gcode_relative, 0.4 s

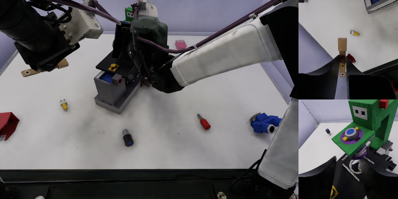R 405 33 176, 93 37 -7, 34 -90 -29, 54. L 252 192 219, 57 1 -82, -69 -53 -49, 13. Camera -85 -25 483, 64 -4 -76, -3 -100 3

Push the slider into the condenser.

T1 G91 G1 X-3.6 Y-0.9 Z0.4 A1.6 B0.7 C3.0 S54.1
T2 G91 G1 X-11.3 Y-39.2 Z-8.9 A0.7 B0.2 C-14.4 S0.0
